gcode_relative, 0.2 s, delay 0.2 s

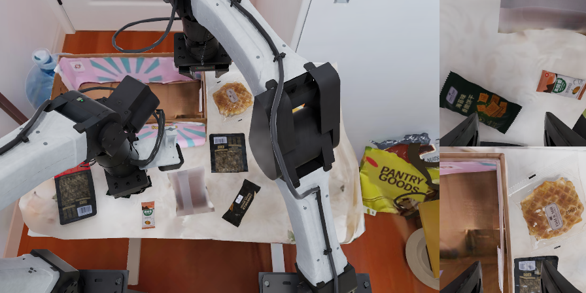R 406 -16 139, 13 0 -99, 6 -100 1, 45. L 203 113 79, 5 -3 -100, -94 -34 -4, 50. Camera -24 -51 707, 42 1 -91, 1 -100 0

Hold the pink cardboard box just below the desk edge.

T1 G91 G1 X-0.2 Y-0.6 Z-0.2 A0.0 B0.0 C0.0 S44.4
T2 G91 G1 X-1.9 Y-4.9 Z-6.5 A0.4 B0.5 C-1.9 S48.7
